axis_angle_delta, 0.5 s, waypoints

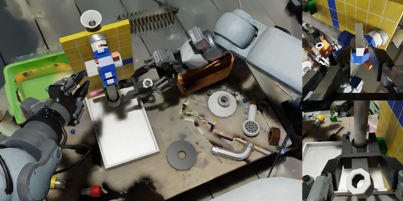R 480 -83 125, 8 87 -49, 100 -8 1, 50. L 458 32 311, 66 -55 -52, 60 -4 80, 24. Camera 100 30 984, 35 -15 -92, -39 -92 0

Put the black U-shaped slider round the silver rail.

right position: 0.5 0.6 -0.1; rotation: -0.82 0.46 0.34 0.3; gripper: 0.8
left position: 0.0 0.0 0.0; rotation: 0.30 0.94 0.16 0.1; gripper: 2.4
